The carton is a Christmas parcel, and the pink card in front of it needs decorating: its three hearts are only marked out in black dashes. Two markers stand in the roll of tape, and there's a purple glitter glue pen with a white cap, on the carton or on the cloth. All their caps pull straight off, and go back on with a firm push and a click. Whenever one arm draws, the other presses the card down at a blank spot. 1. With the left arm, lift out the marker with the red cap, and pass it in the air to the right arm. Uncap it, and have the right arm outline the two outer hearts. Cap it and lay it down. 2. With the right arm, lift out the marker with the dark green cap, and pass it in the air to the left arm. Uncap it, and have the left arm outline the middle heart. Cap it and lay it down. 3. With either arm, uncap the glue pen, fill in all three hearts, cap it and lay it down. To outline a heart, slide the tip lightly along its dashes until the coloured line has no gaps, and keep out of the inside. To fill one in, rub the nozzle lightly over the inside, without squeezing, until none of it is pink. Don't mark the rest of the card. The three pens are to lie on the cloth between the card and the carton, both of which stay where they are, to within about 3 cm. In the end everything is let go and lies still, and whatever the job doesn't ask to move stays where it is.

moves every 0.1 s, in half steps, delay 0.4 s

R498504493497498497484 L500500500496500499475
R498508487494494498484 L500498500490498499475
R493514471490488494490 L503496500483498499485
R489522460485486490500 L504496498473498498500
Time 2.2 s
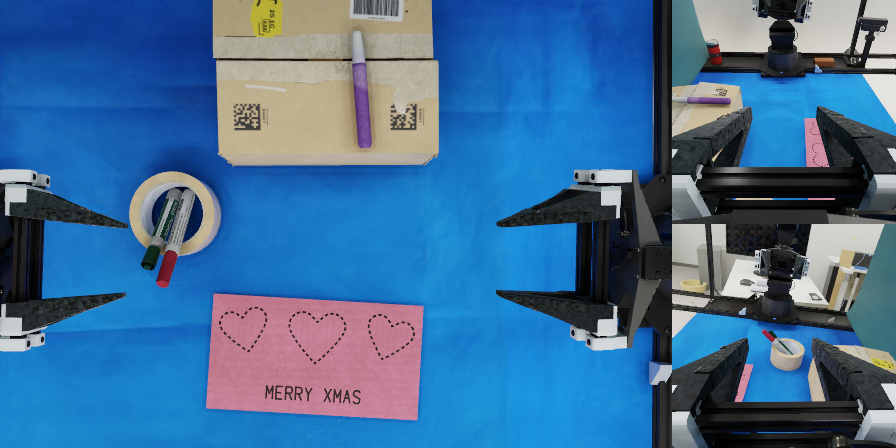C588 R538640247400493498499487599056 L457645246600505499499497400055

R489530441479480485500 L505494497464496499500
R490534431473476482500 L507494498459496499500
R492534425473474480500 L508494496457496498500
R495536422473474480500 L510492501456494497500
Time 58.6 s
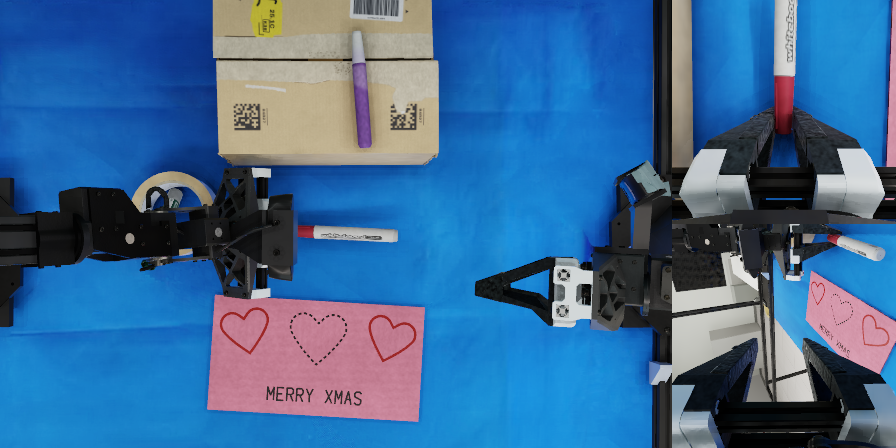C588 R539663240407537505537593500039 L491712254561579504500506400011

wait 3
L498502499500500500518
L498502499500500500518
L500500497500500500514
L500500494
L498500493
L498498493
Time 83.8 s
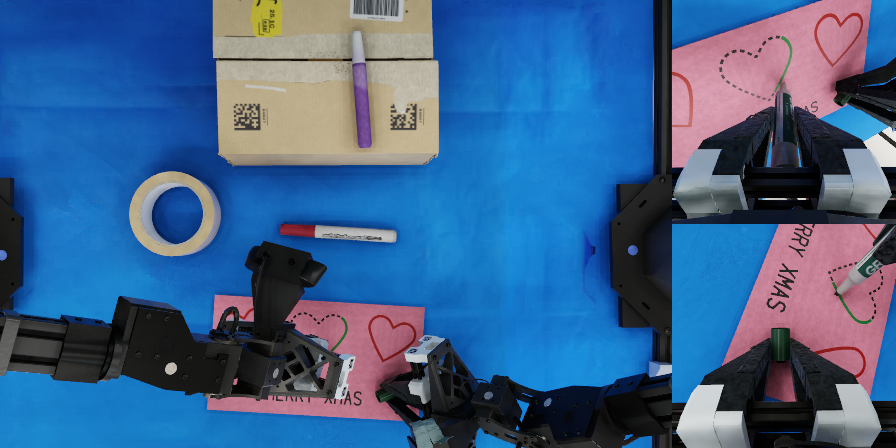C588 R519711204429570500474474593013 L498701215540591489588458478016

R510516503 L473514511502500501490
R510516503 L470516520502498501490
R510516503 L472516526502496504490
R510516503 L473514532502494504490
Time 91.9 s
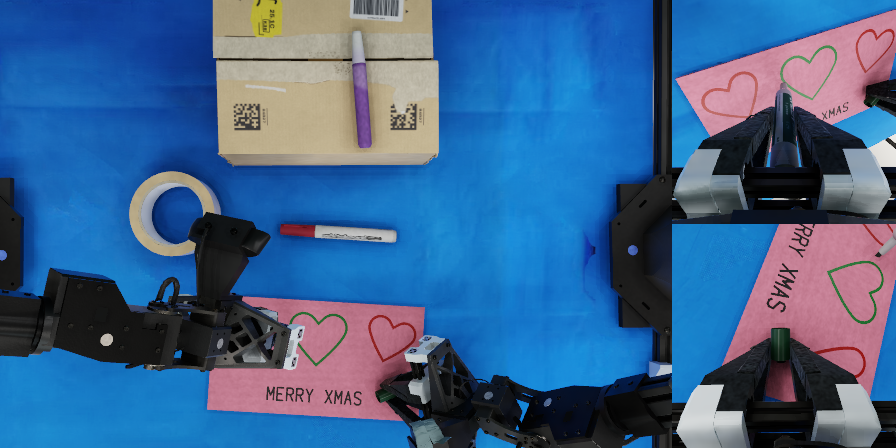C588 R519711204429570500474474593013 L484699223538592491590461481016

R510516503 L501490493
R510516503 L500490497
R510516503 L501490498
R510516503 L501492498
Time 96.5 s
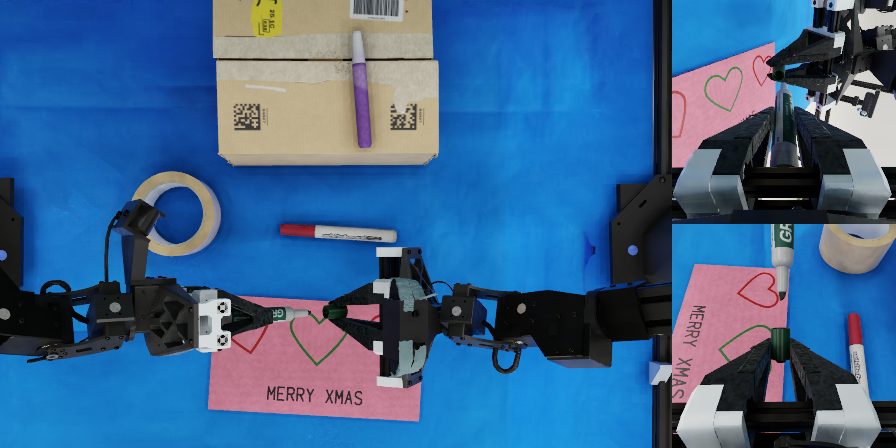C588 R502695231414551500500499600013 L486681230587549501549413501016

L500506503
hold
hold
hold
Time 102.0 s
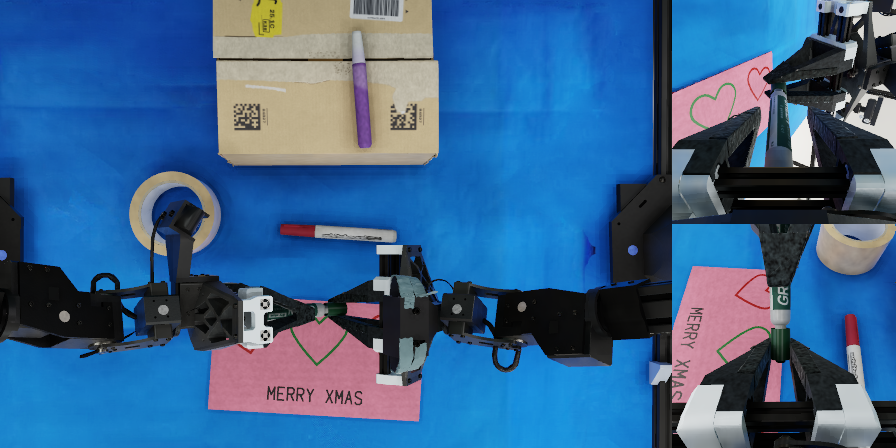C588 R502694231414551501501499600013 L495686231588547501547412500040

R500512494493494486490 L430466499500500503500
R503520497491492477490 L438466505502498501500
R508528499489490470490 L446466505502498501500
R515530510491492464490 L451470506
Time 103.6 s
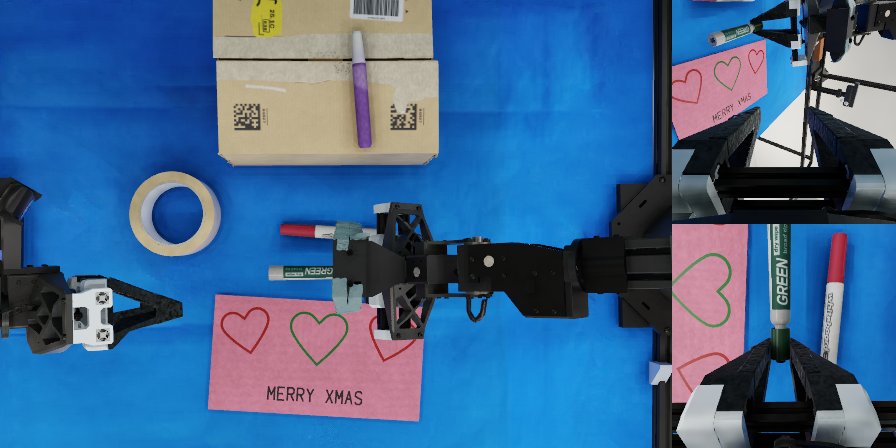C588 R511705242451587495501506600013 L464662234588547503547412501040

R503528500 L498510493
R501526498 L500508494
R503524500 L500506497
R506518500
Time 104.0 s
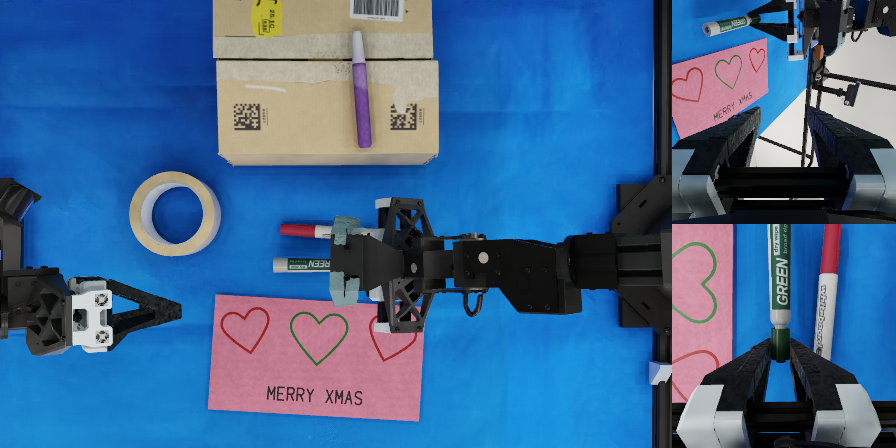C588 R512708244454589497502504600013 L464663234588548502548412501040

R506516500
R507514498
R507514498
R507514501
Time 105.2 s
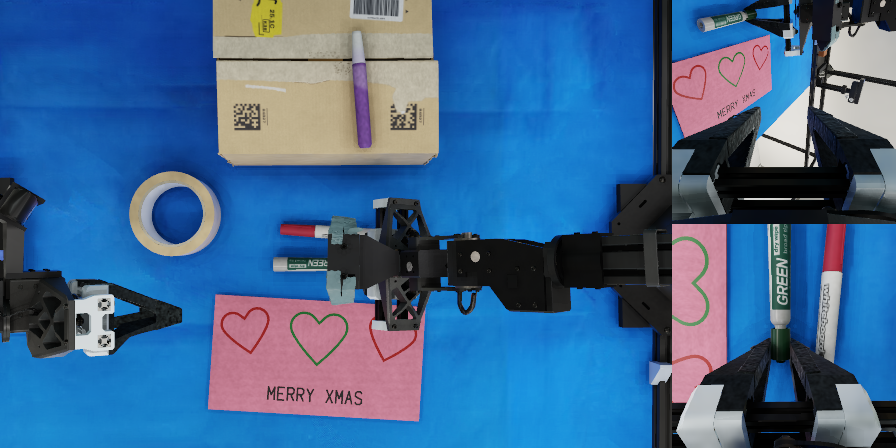C588 R512712244455589497502504600013 L464664233587549501549413500040

hold
R500500500500500500514
R500500500500500500514
R500500500500500500512
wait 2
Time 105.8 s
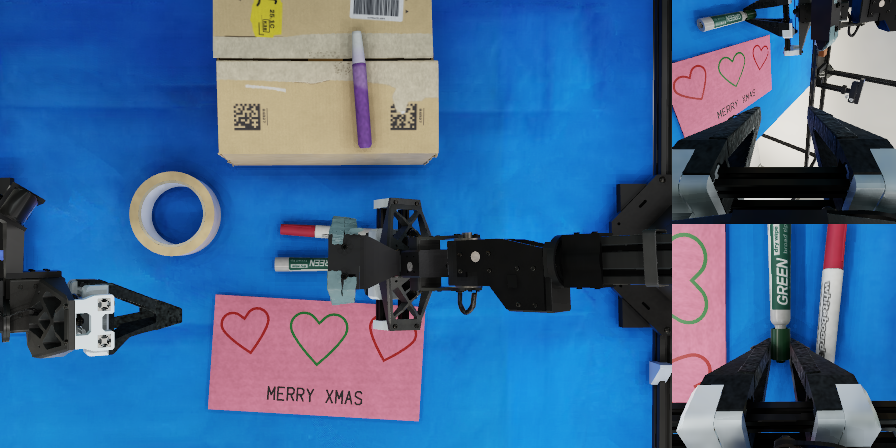C588 R512712244455589497501504600014 L464664233587549501549413500040

hold
hold
hold
hold
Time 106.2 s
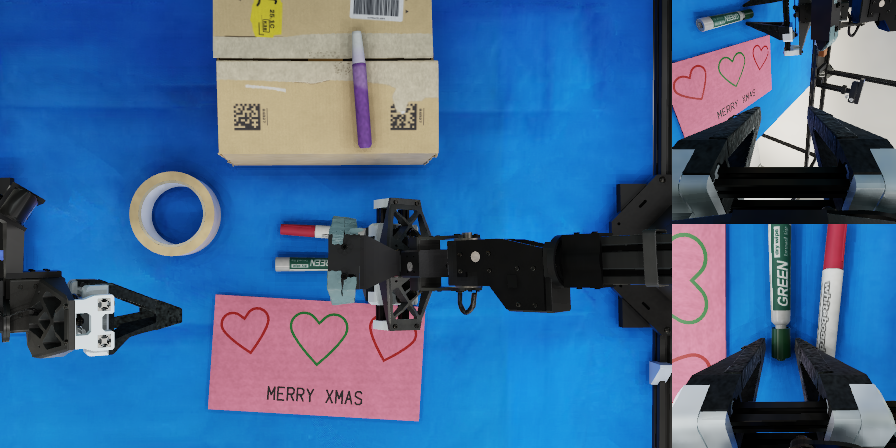C588 R512712244455589497501504600026 L464664233587549501549413500040

R500498500
R500496500
R502482501
R502472501
R496448507502498501500
R490432512503496503500
R474416525509488502505
R460410535512482502505
R449408551516474500500
R444410560517470499500
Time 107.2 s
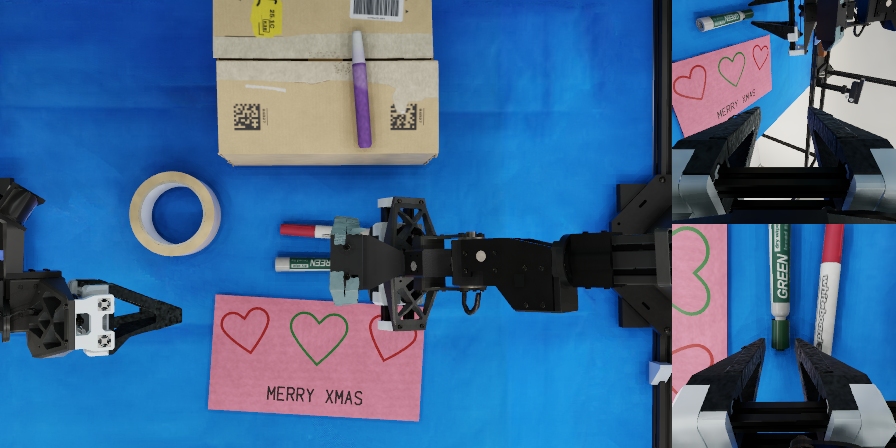C588 R514709244457590497500504600026 L464664233587549501549413500040

R446412567517466496500
R450422568516466493500
R459430567515464492500
R465432567512462492500
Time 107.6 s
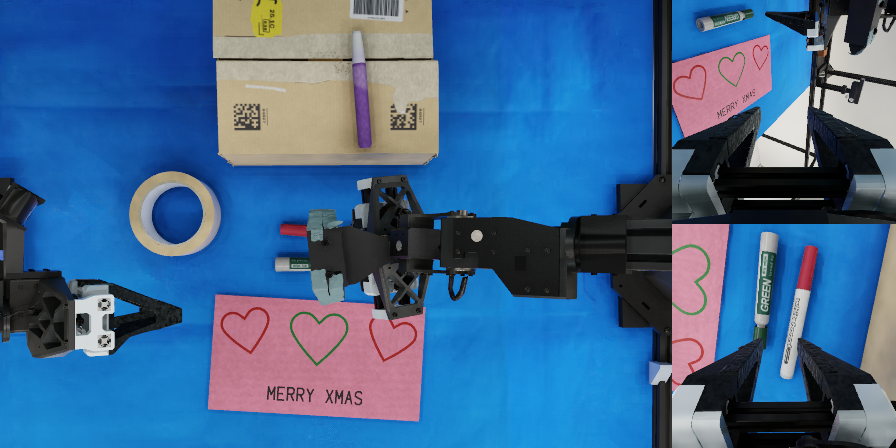C588 R508696251460591498486496599030 L464664233587549501549413500040

R471436565509462492500
R476440566509462492500
R481444563508462491500
R485446561505460491500
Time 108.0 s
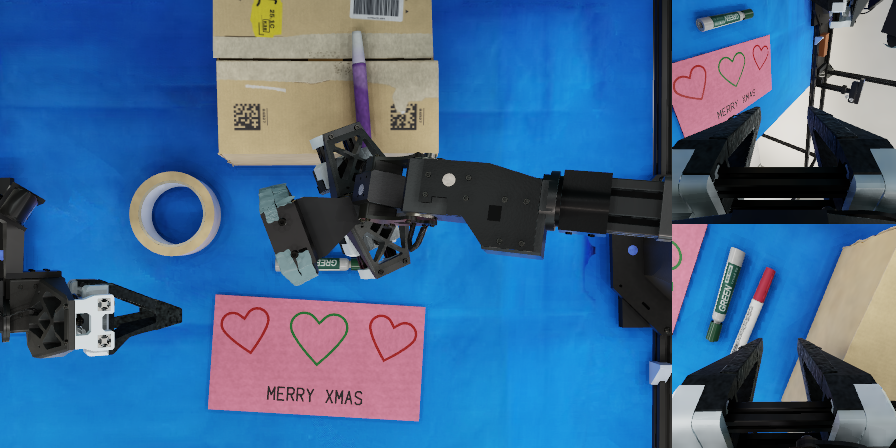C588 R501685262465594499462487592030 L464664233587549501549413500040

R492450559503460490500
R497452560502460491500
R501456558501460493500
R503458555500460494500
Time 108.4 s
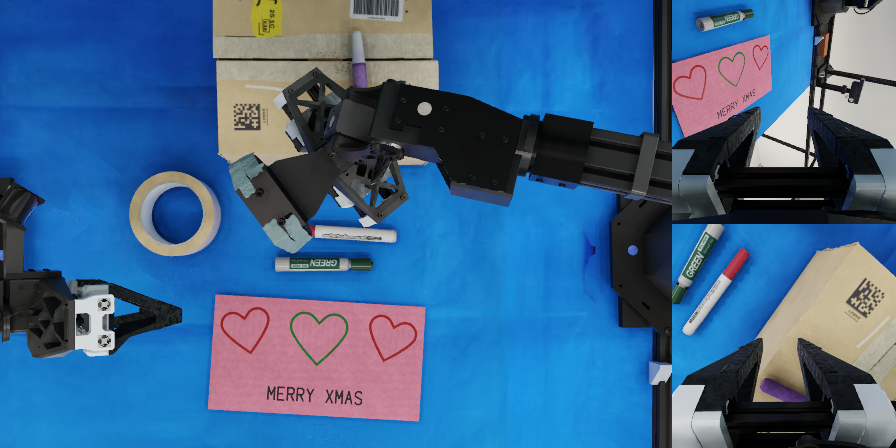C588 R498677273472596496439485577030 L464664233587549501549413500040

R507462553498460493500
R512466552495460493500
R514468551495460493500
R518470550494458495500
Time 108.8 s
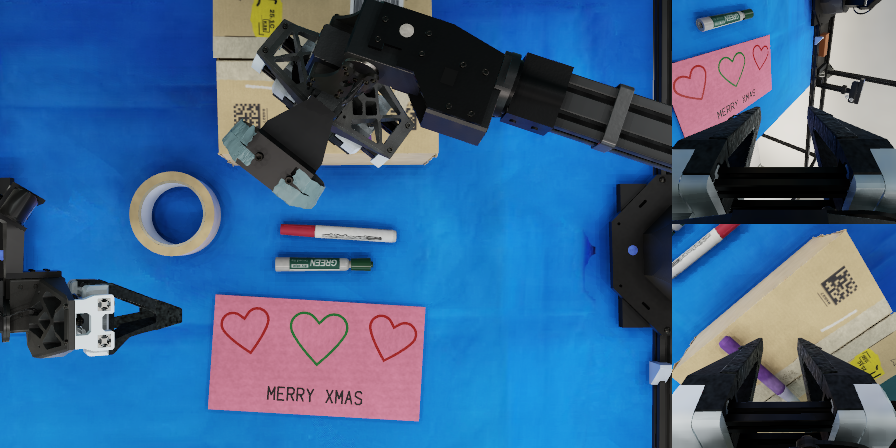C588 R498671284480598491419489558030 L464664233587549501549413500040

R521474546491458495500
R524478546491460495500
R528482544490460497500
R531484541488460498500
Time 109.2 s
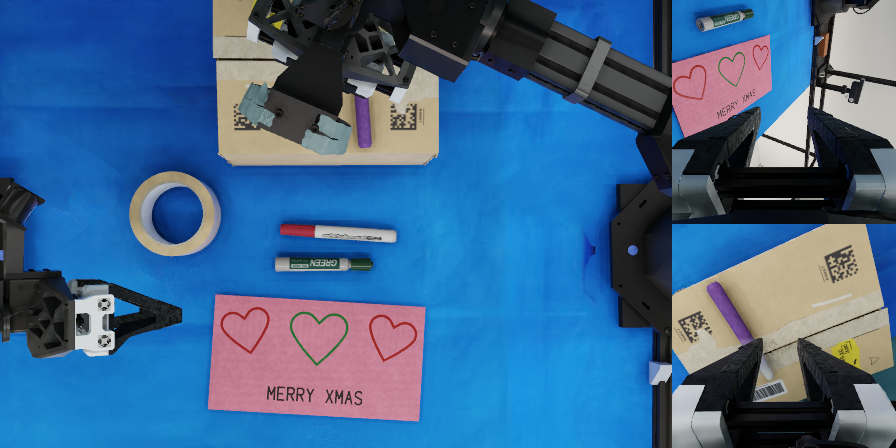C588 R500668293489598485406495535030 L464664233587549501549413500040

R527496533488466498500
R522504524490474499500
R514502512494484500500
R507502501496490502500
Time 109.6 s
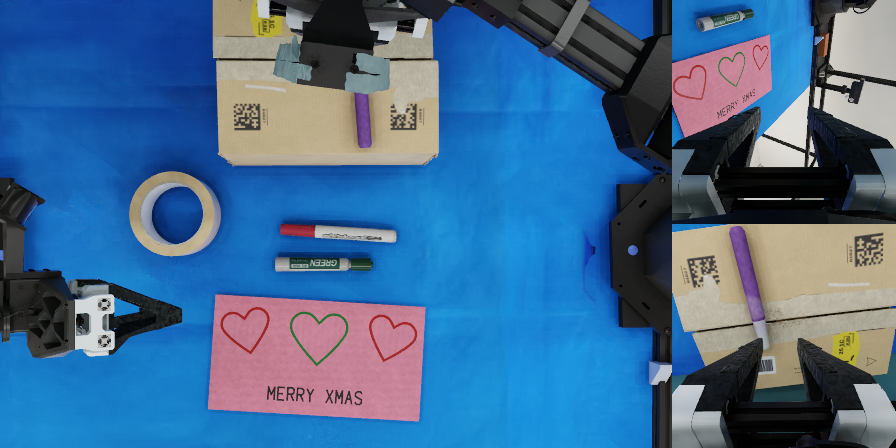C588 R504667301498597478400500509030 L464664233587549501549413500040

R504502495497494503500
R504506493
R504504493
R504500493
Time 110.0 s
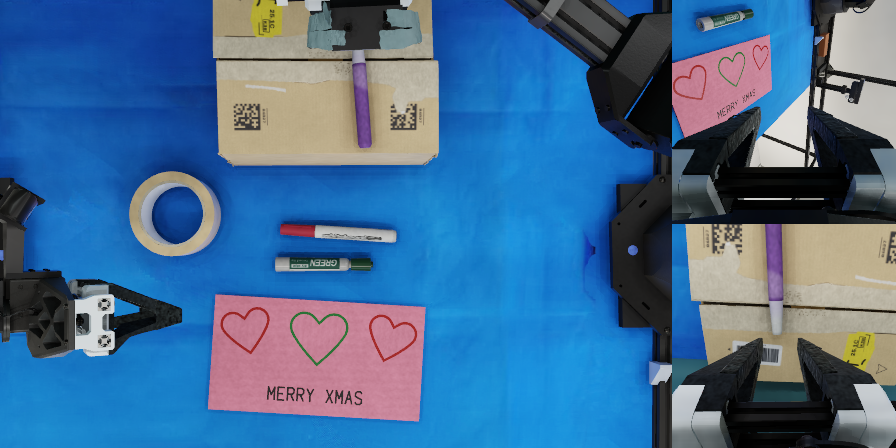C588 R508670306502596473400501495030 L464664233587549501549413500040

R504496493500498503500
R505492494
R505484494
R504476495
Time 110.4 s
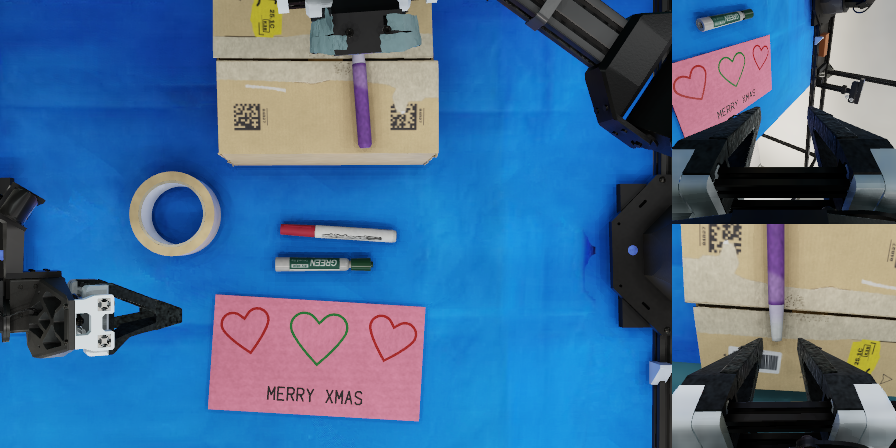C588 R508674306503596471400501493030 L464664233587549501549413500040

R504472495
R504470495
R501478496
R503488497
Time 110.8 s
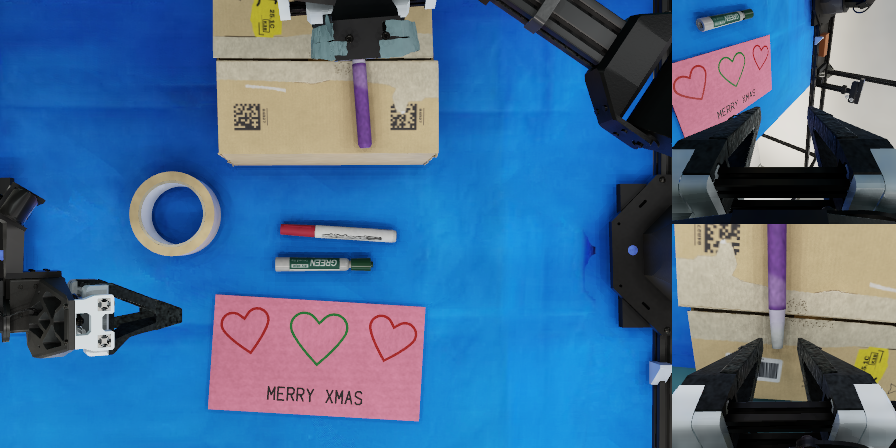C588 R508677305504596471400501492030 L464664233587549501549413500040

R500494497
hold
hold
hold
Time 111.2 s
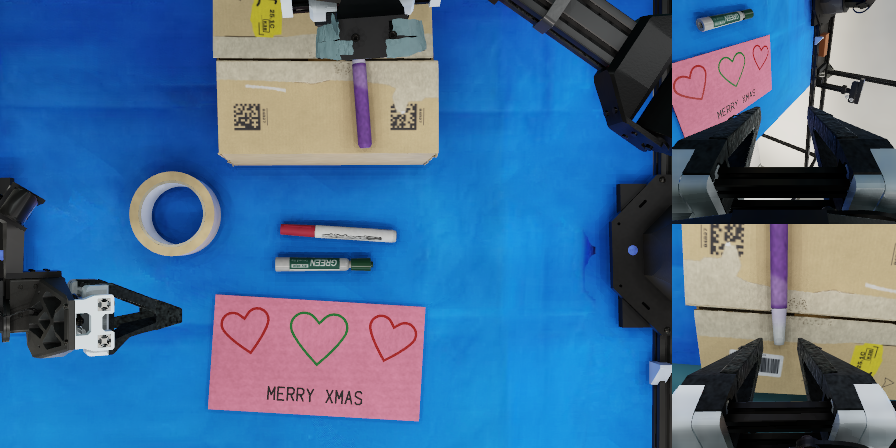C588 R509674305502596472400500492030 L464664233587549501549413500040

hold
R500504500
R500506500
R500514497
R501520496
R500524494
R500524494
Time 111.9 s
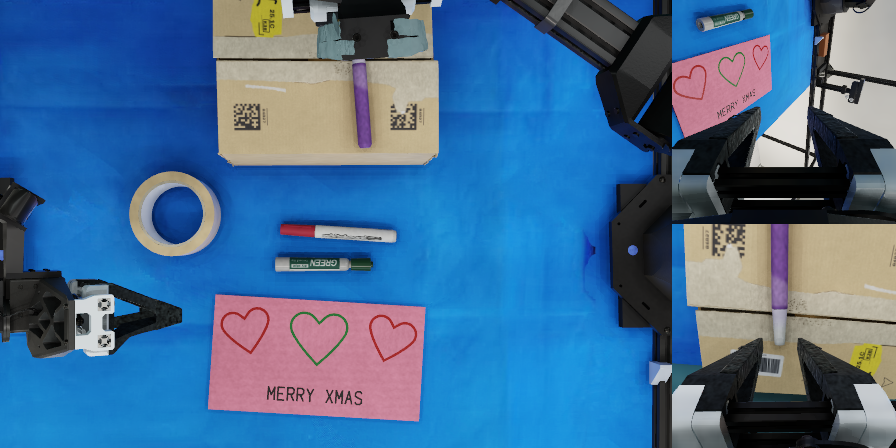C588 R509674305502596471400500492030 L464664233587549501549413500040

R501520493
R500512494
R498512493
R498514493
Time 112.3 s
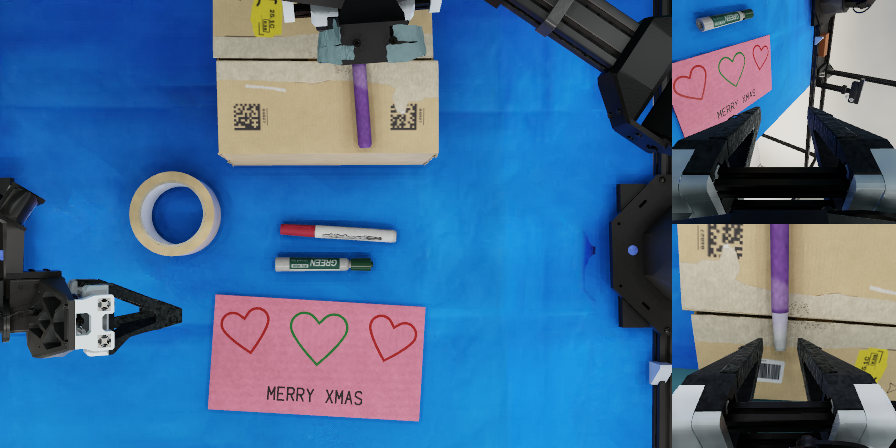C588 R509677305502596471400500493030 L464664233587549501549413500040

R498518490
R498516490
R498510490
R498506493
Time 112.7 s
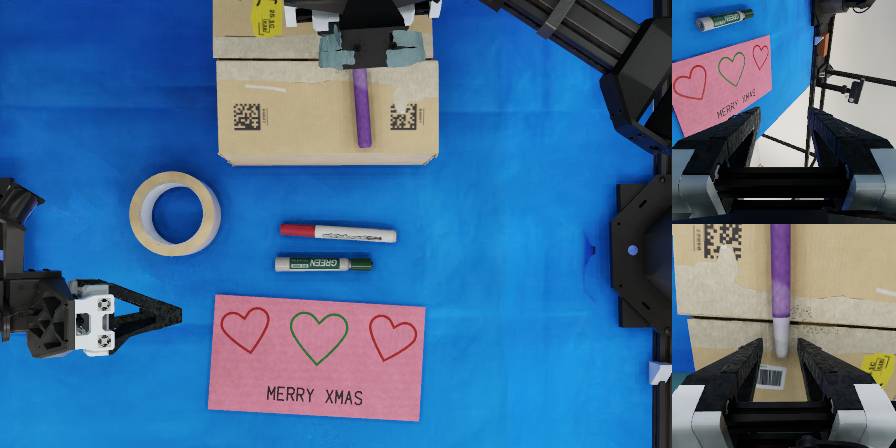C588 R509680304502596471400500493030 L464664233587549501549413500040

R498504493
R497502495
R497502495
R497502495
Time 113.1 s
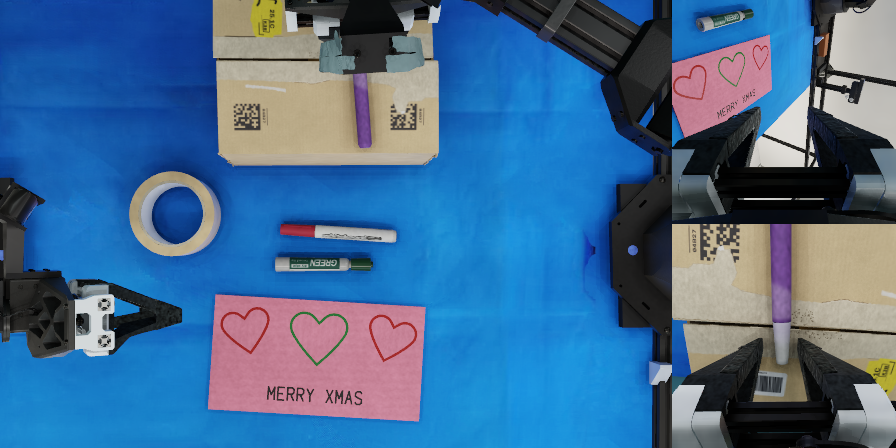C588 R509682304502596471400500493030 L464664233587549501549413500040

hold
hold
hold
hold
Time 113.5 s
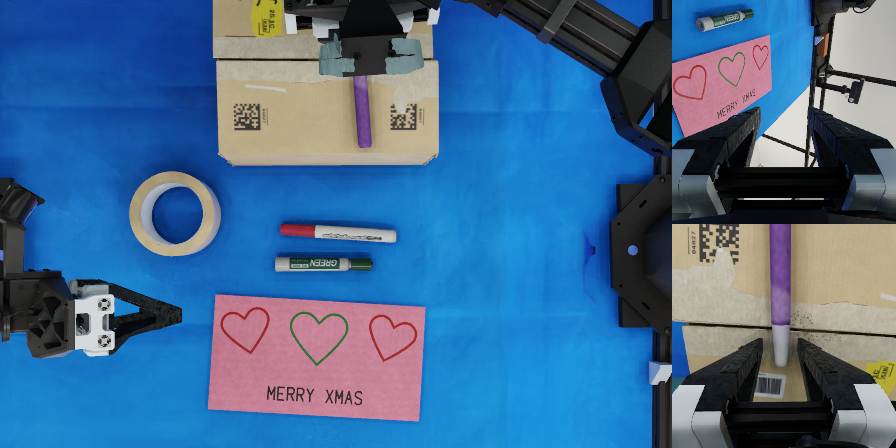C588 R509682303502596471400500493030 L464664233587549501549413500040

R502500501501500498469
R500500500501500498469
R500500500500500500482
R500500500500500500490
R498500499500500500490
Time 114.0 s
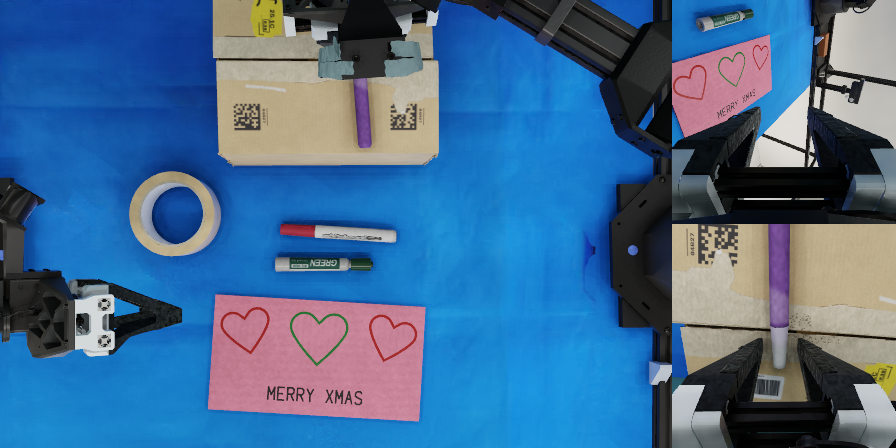C588 R509682303502596472400500492024 L464664233587549501549413500040

R500500500500500500490
R501492498
R501484498500500503490
R501464496504502508490
R501446496507504514490
R496442489511510517490
R489448485513518519490
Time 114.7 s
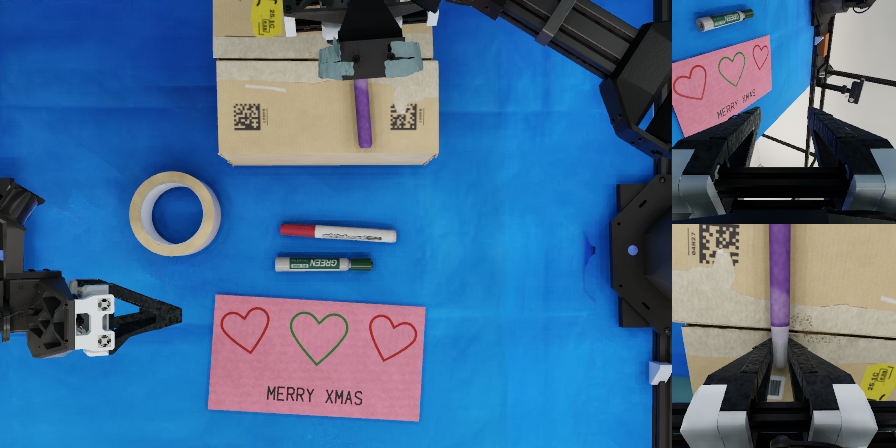C588 R509682303502596472400500492010 L464664233587549501549413500040

R474470478513528519490
R464488472511534517490
R459502468510538519490
R458510470509540521490
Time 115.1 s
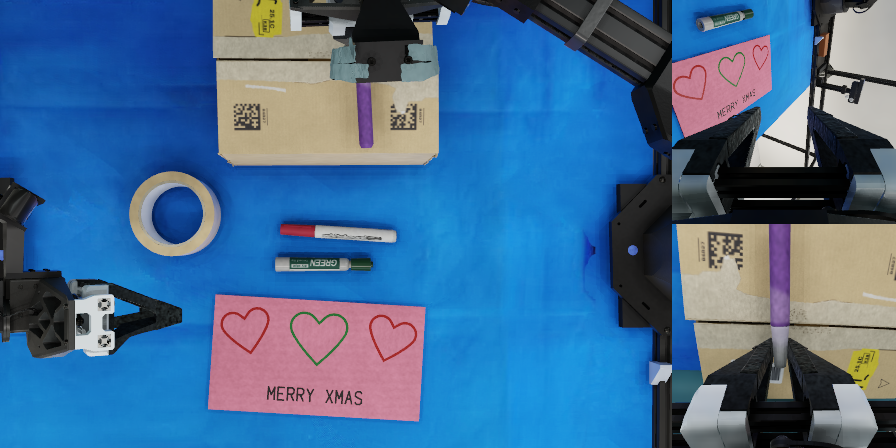C588 R509674302494597476400493495010 L464664233587549501549413500040

R458512470508540522490
R460512469505540522490
R463512466502540523490
R464510465499540526490
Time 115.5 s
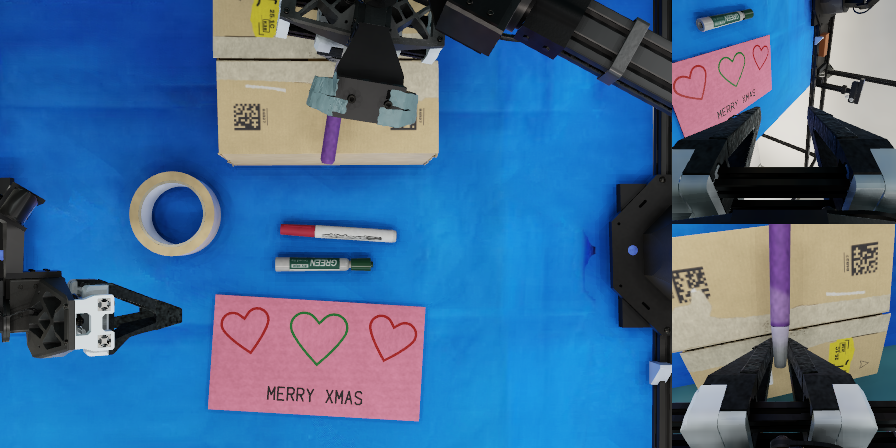C588 R503671297480597486403482515010 L464664233587549501549413500040

R467508464498538527490
R470510464497538529490 L501498498
R471508463494538529490 L512484492497504495500
R474508462491536529490 L524470484493506489500
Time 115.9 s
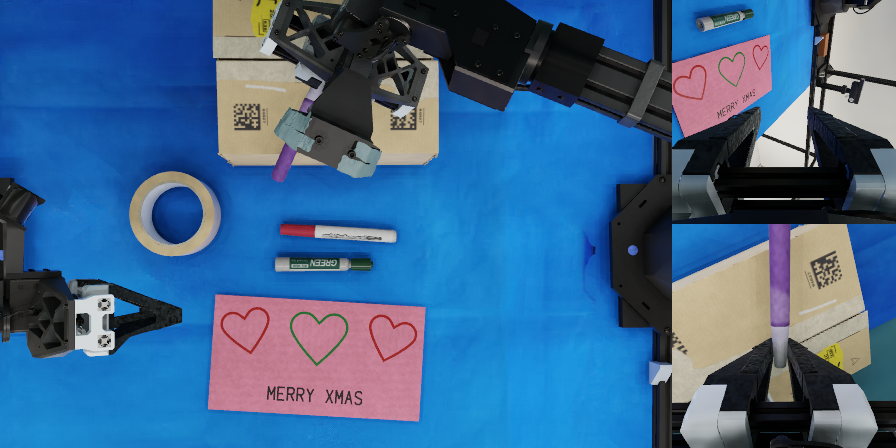C588 R497673291465594495412469537010 L464664233587549501549413500040

R478506461490532528490 L538452474490512484500
R484508463490530528490 L545440468489516483500
R488506474492522522490 L539448475492514485500
R489504473489522522490 L539448473492516488500
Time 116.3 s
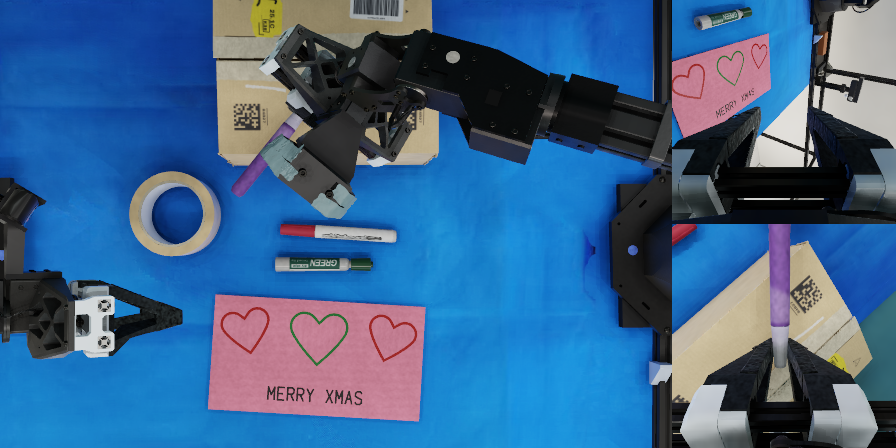C588 R492674284450587502430458557010 L465663232588547500547412500040

R491506467485526524490 L542442465491520489500
R492506472489520519490 L533452473492516491500
R494504466486518522490 L531460476493516496500
R497504463482520527490 L532464477494518500500
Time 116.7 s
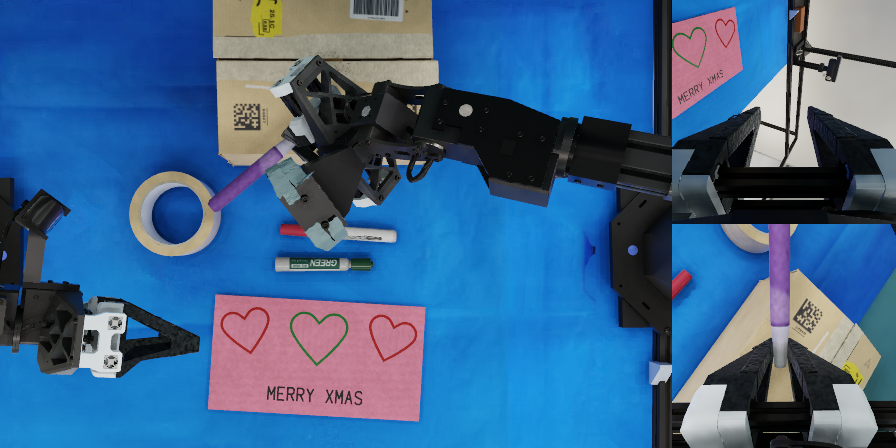C588 R490675277439579506447453570010 L471655227591539489540408502040

R500504456476524532490 L530468483495518503500
R499504467483516523490 L522480495499510510500
R503504469482514521490 L520490501504510514500
R507504464477516525490 L523498517513508519500
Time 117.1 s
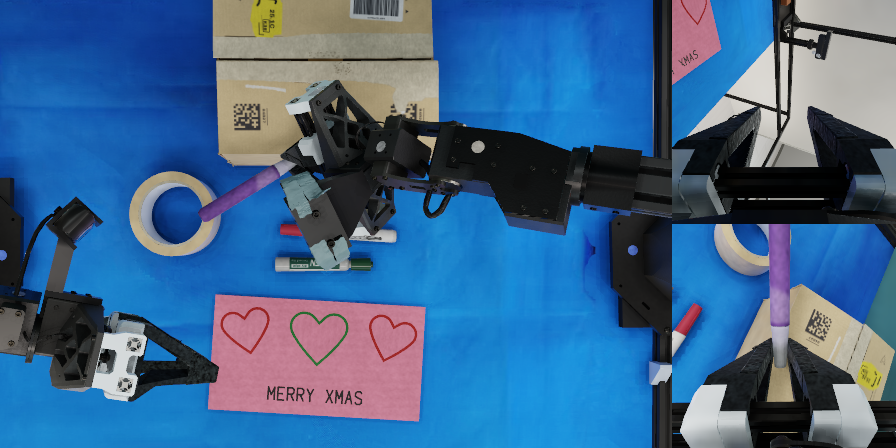C588 R490676271430571508462454580010 L476649221590536477538407502040

R512502455470520530490 L524506531515504526500
R517504449467518530490 L521510552518496528500
R521504450467514530490 L518516565520490532500
R526506451468510528490 L514512580520480530500
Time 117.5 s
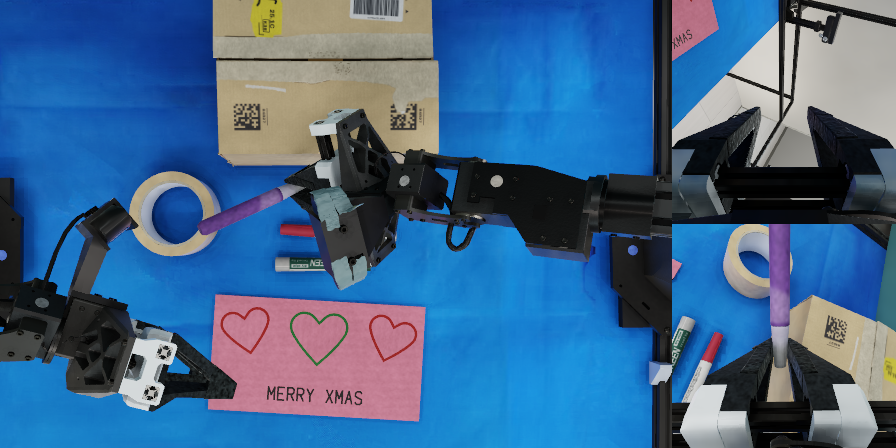C588 R491676265421561508477459588010 L480647219585542468545411502040

R527504449468508528490 L512510588521476528500
R517504467479504519490 L508502562516482516500
R523506467477504518490 L511502559514482512500
R531506463470504520490 L512504560512480510500
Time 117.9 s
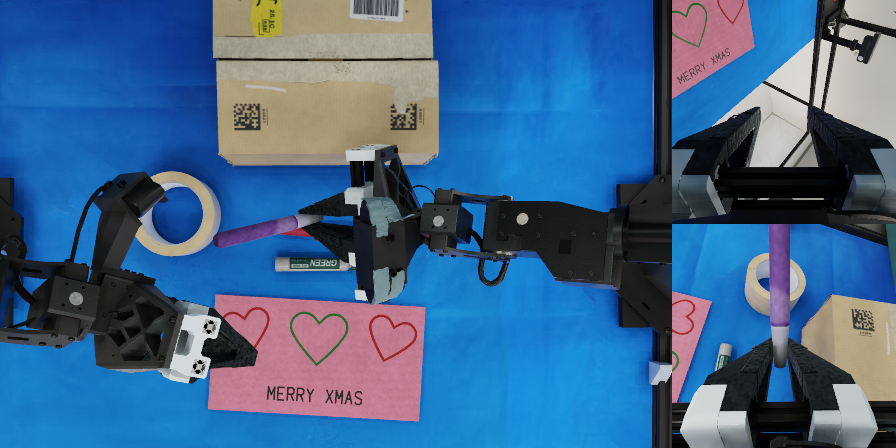C588 R495675256413548506494476597010 L483651227575561475563422496040

R523508470477502515490 L522512558511482509500
R509506484491500508490 L528516547508484506500
R501510498 L533520526504492501500
R499510502 L534520513
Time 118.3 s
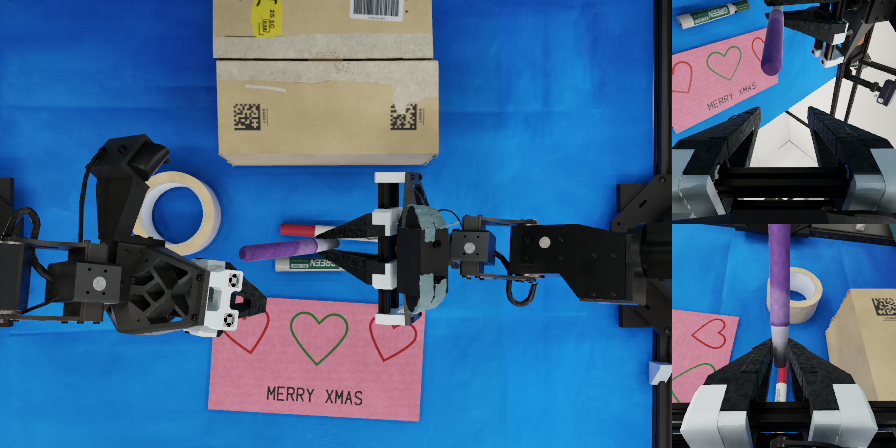C588 R499675249407537503500492600010 L484655238568573490573431497040

R499510502 L530514507
R497510500 L522504508
R497510500 L518500507
R500510500 L518500507
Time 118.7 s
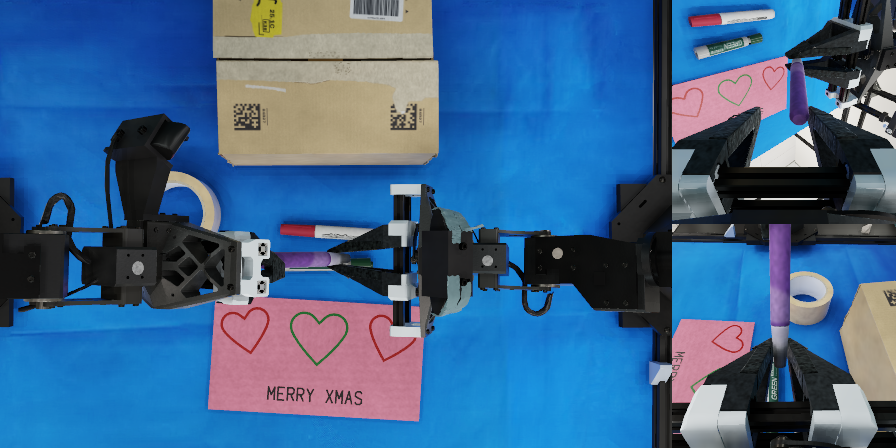C588 R502675246405533501501499600010 L487660244564577498577436499040

R500508500 L518500507
R500506500 L518498507
L518496507
L518496507
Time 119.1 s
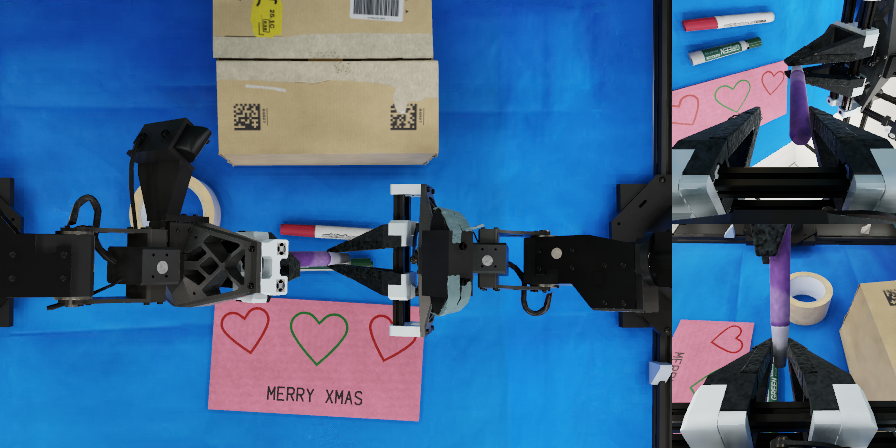C588 R502675247405532501501499600010 L490664244564577498577436499040

L515494507
L512490507500496494500
L509486508500496494500
L508484506
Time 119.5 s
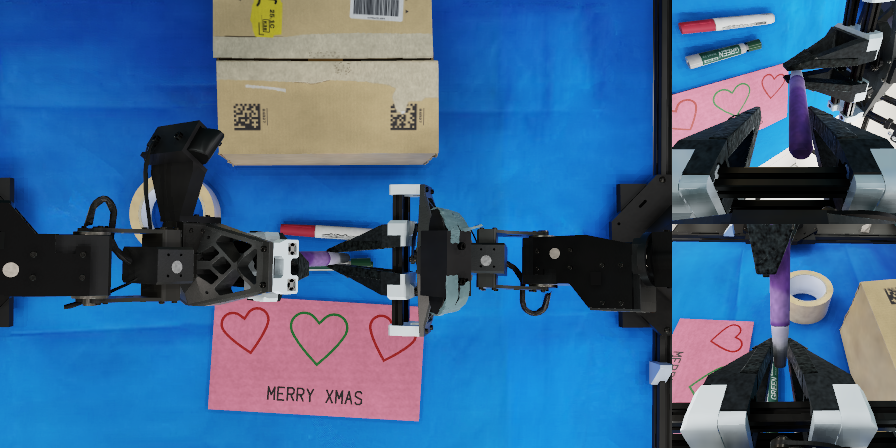C588 R501676247405532501501499600010 L492666244564577498577436499040

L506482505
L506482505
L506482505
L505486504
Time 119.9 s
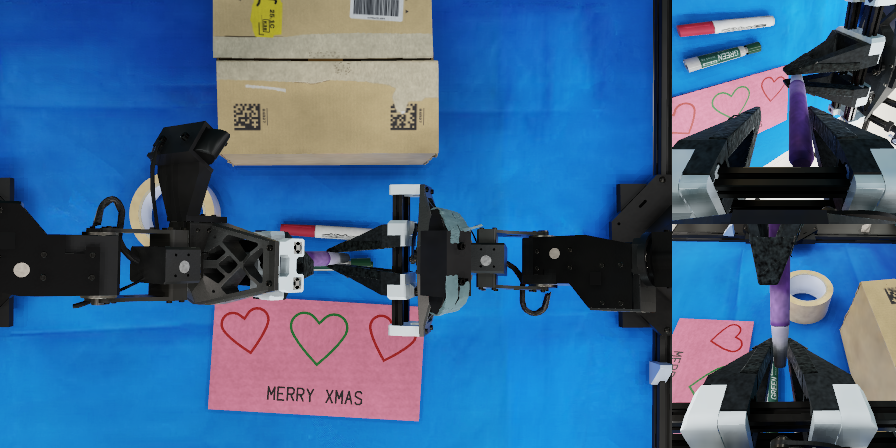C588 R501676247405532501501499600010 L493668244564577499577436499040

L503488503
L502490501
L499492502
hold
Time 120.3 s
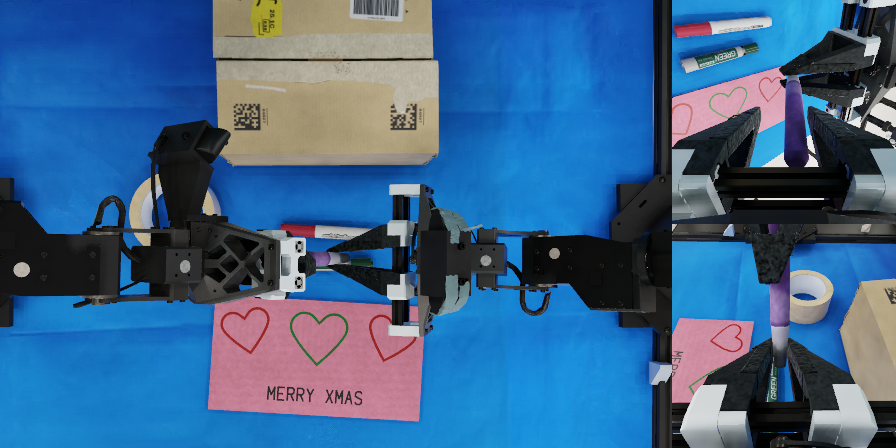C588 R501676247405532501501499600010 L494667244565576499576435500040

hold
hold
hold
hold
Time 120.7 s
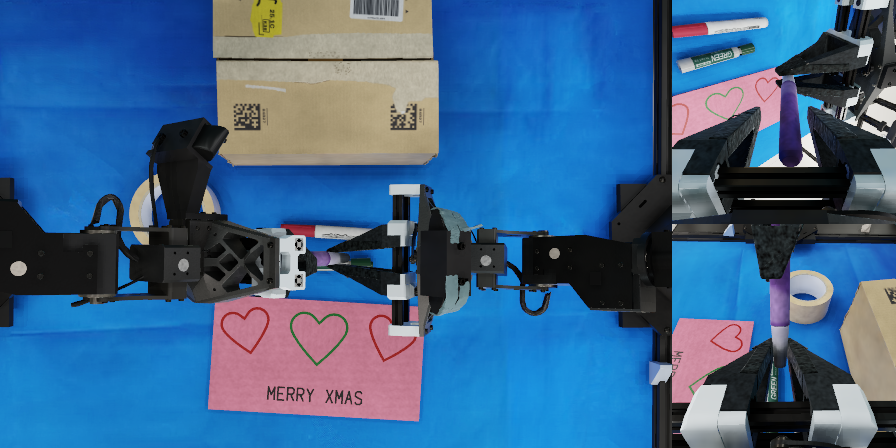C588 R501676247405532501501499600010 L494666245566575499575434500040

L503506500
L508506499
L511512499
L514516499
L514516499502500504500
L511514499
L510510498
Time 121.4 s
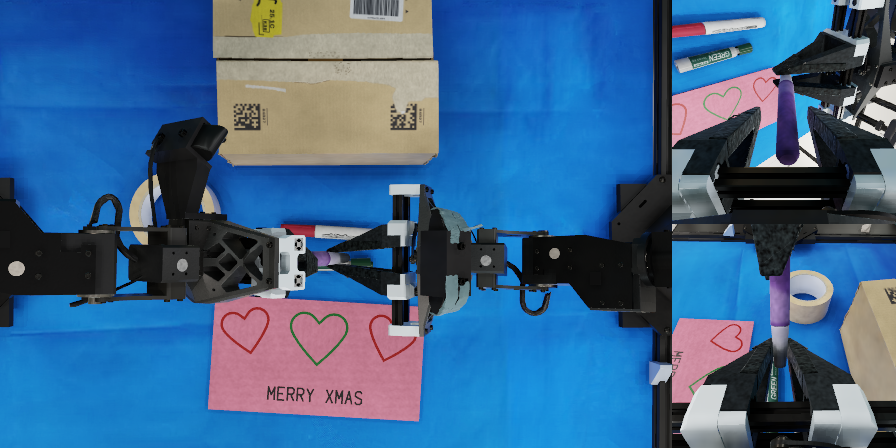C588 R501676247405532501501499600010 L495665245566575499575434501040

L505510497502502501494
L503510497502502501494
L503508497502502501487
L501510496500502503487
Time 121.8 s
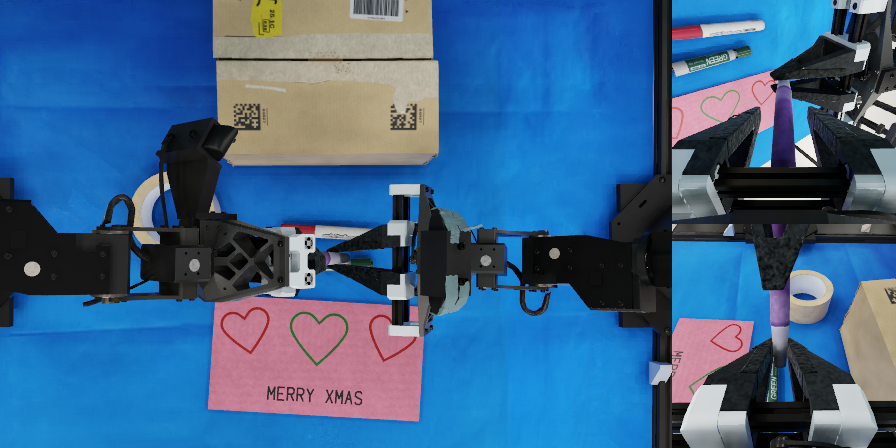C588 R501676247405532501501499600010 L497666245566575500575434501040

L501510496500502503487
L501508496502502501487
L500504497502500501488
L500502497500500500491
